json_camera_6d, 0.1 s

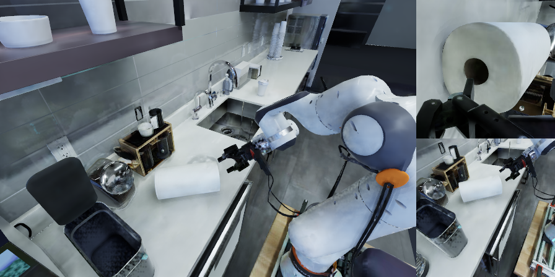R 66 126 861, -84 51 18, -50 -61 -61, 87. Camera 757, 0 -79 -61
{"arm": {"position": [0.066, 0.126, 0.861], "rotation": [0.198, 0.603, -0.773, -0.503, -0.614, -0.608], "gripper": 0.087}}

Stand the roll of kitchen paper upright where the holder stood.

{"arm": {"position": [0.062, 0.128, 0.864], "rotation": [0.180, 0.601, -0.779, -0.498, -0.628, -0.599], "gripper": 0.087}}
